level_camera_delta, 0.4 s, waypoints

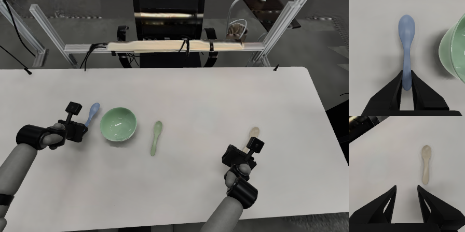R 269 694 149, 20 72 66, 87 19 -46, 50. L -357 728 242, 14 91 40, 96 -4 -26, 18. Base. Camera 772, 3 92 39, 100 -4 0

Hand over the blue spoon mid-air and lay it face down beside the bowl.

R538515504495509486501 L497523503500500504482 B500500500
